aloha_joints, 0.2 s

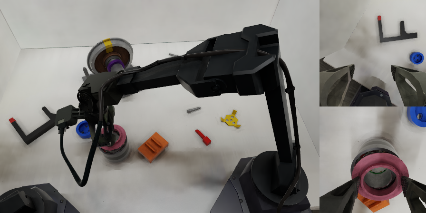R joints 61 29 4 0 58 -27, 211 103 116, -1 1 -100, 100 -2 -1, 57. L joints 30 -27 36 0 70 0, 220 412 274, 14 8 -99, 48 -88 -1, 67. Camera -119 -3 715, 56 -8 -83, -15 -99 -1
[0.521, -0.464, 0.636, -0.006, 1.228, -0.002, 0.99, 1.067, 0.502, 0.070, -0.007, 1.012, -0.476, 0.85]

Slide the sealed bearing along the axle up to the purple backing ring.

[0.521, -0.464, 0.636, -0.006, 1.228, -0.002, 1.00, 1.073, 0.502, 0.070, -0.005, 1.023, -0.474, 0.24]
